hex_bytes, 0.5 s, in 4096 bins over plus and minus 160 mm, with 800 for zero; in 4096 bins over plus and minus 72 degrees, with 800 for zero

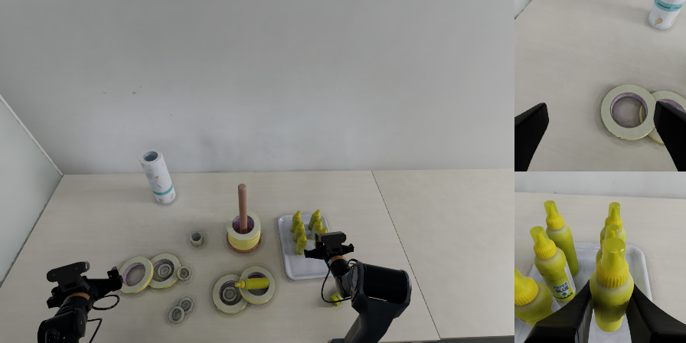R 243 878 466, -12 43 90, 99 0 14, 29. L -431 765 278, -29 66 70, 94 4 35, 99. Camera 963, 1 75 66, 100 -2 0

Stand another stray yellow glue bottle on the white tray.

7787FF84E800800800FFF800800800800800800010
